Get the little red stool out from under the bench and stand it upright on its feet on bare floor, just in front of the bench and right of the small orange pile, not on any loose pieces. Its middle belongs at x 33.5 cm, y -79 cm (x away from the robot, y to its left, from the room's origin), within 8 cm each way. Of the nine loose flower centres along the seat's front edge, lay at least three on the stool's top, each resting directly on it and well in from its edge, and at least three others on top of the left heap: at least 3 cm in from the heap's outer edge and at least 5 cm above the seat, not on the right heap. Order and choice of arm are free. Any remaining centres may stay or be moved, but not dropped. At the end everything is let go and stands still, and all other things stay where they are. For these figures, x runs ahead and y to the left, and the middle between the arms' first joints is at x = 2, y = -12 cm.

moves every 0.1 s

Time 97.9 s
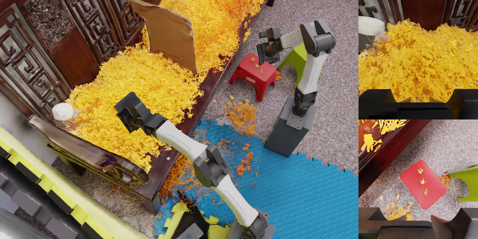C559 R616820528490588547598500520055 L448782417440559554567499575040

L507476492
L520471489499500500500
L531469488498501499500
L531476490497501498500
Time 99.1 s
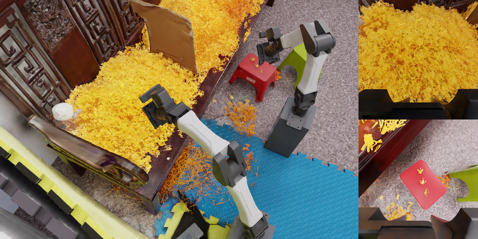C559 R616820528490588547598500520055 L479776416455575549574500567049

L546516498491502491505
L545521496490502491500
L545525494489502490500
L542527491488501490500
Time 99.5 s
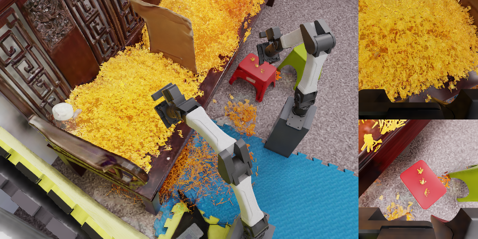C559 R616820528490588547598500520055 L493780416464582544577500564051

L537530486488499490500
L530531483488497490500
L524530482489495491500
L517524486491495493500
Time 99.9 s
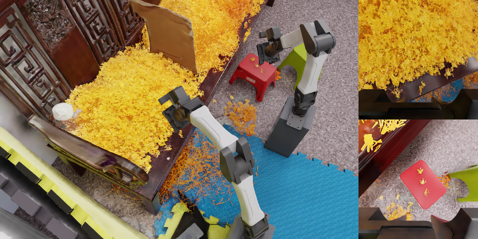C559 R616820528490588547598500520055 L502786413472589535576499565051

L514523488493496495500
L513523490493497495500
L512523490494497496500
L510519493495498497500
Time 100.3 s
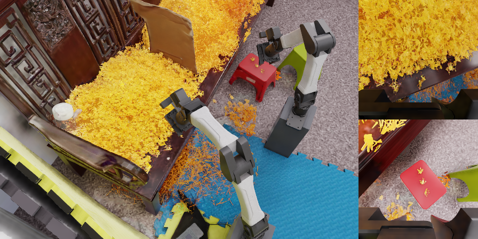C559 R616820528490588547598500520055 L505790410475592530575499567051

L508519494495498497500
L506515497496498498500
L506515497497498498500
L507517496496498497500
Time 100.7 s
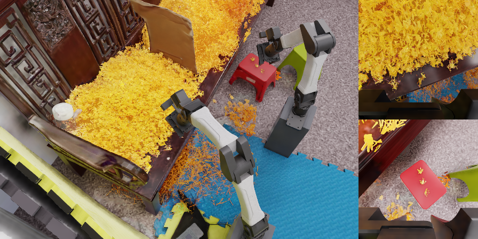C559 R616820528490588547598500520055 L507791409476593528574499567051

L508519495496499497500
L507517496496499498500
L506517497496499498500
L504513499497499499500
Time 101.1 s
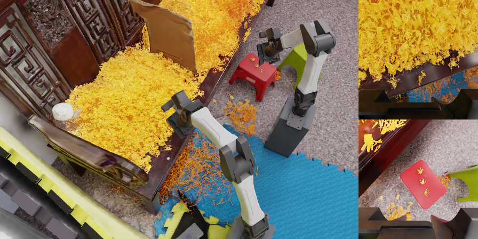C559 R616820528490588547598500520055 L508792408477594526574499568051

L503513499
L503513499
L503513499
L503513499
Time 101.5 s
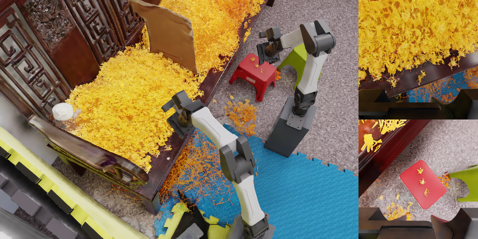C559 R616820528490588547598500520055 L508793407477594525573500568051

L501512500
L499509500
L498508501
L499507501
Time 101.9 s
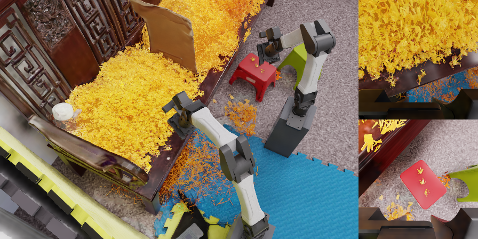C559 R616820528490588547598500520055 L509795407477594524573500568051

L499504501
hold
hold
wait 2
L494504506
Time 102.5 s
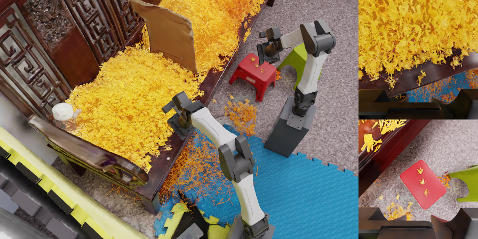C559 R616820528490588547598500520055 L509796407477595523573501568051

L488509511501499500500
L484517515
L484520515
L487515512
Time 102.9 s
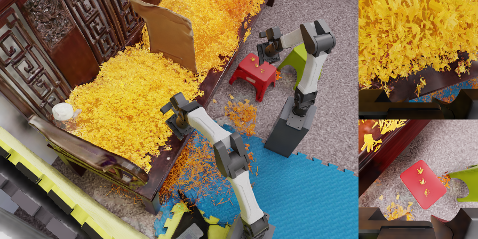C559 R616820528490588547598500520055 L507804411478595521573501568051

L489509510
L491502508503499501500
L492499508504499501500
L493499507503500501495
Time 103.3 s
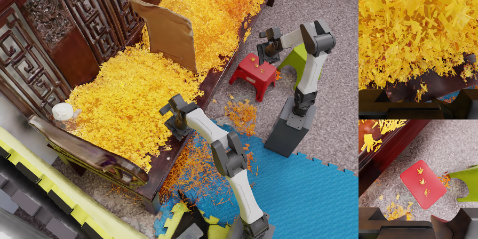C559 R616820528490588547598500520055 L506807411479595521573501569050

L494500506503500501495
L494500506503500501493
L493500505502499501493
L494500505502499501493
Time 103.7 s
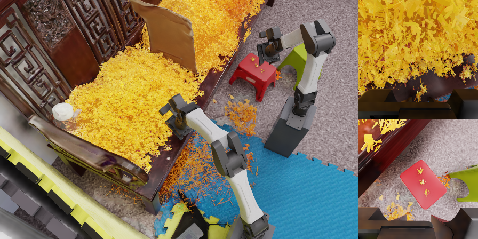C559 R616820528490588547598500520055 L505807412479595522573500569035

L494500504502500501493
L494500503502500501493
L495500502501500501493
L497501502501500501493
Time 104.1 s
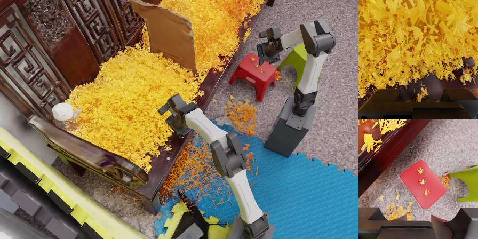C559 R616820528490588547598500520055 L504807413478595524572500570024

L499501501500500501495
L500500500500500500493
L502500501500501499495
L503500502500501499493
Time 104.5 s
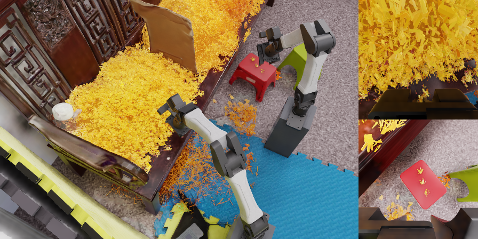C559 R616820528490588547598500520055 L503807413477594524572500570010

L503501501500501499495
L504501499499500499495
L503500498499500499495
L502494498499500499507
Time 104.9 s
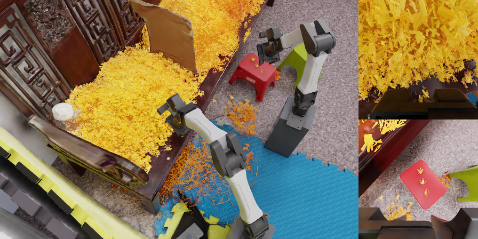C559 R616820528490588547598500520055 L503807413476594524572500570009

L502486497
L502474497
L502461497
L502466498
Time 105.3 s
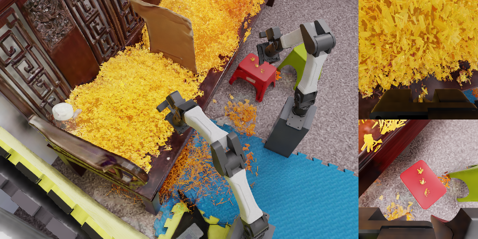C559 R616820528490588547598500520055 L502801414476594524572500570009

L504477496
L506490492
L507494491497500498500
L505494493
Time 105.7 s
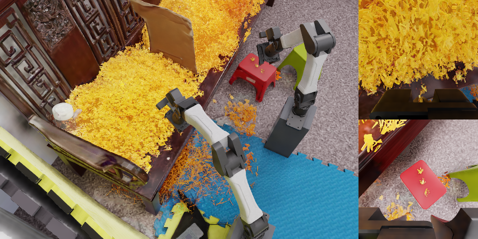C559 R616820528490588547598500520055 L502799414476594524572500570009

L504493494
L503493496
L502493498
L501493499
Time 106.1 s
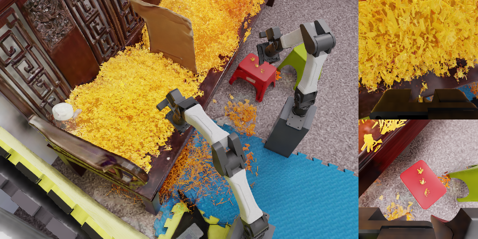C559 R616820528490588547598500520055 L503799412478595522572501570009

L500493500
L499493501
L499493501
L499493501
L500494501
